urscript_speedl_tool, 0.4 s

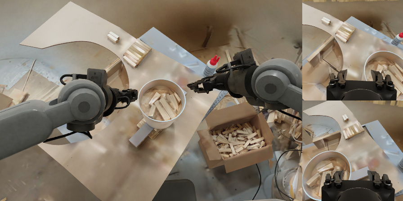R 154 642 389, -39 80 47, 87 15 47, 62. L -82 639 354, 21 80 57, 98 -13 -17, 62. Camera 961, 0 89 45, 100 0 0

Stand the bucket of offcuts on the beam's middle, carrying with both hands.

halt
